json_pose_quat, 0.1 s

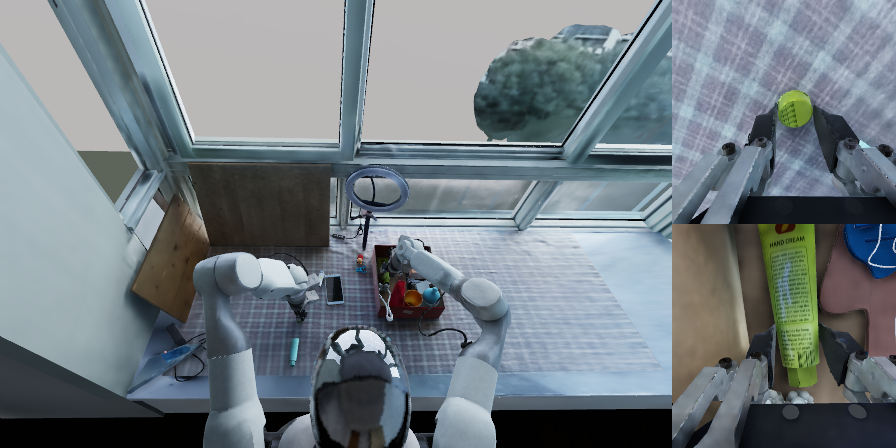R 683 -206 21, 26 13 -96, -10 -98 -16, 35. L 476 160 18, 0 -1 -100, -86 -50 0, 29. Camera -58 46 1199, 66 -2 -75, 0 -100 3
{"right": {"position": [0.683, -0.206, 0.021], "rotation": [0.075, -0.987, 0.062, -0.127], "gripper": 0.035}, "left": {"position": [0.476, 0.160, 0.018], "rotation": [0.002, 0.867, -0.499, 0.002], "gripper": 0.029}}

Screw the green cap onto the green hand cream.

{"right": {"position": [0.683, -0.206, 0.025], "rotation": [0.074, -0.987, 0.062, -0.128], "gripper": 0.000}, "left": {"position": [0.476, 0.159, 0.019], "rotation": [0.000, 0.867, -0.499, 0.000], "gripper": 0.000}}
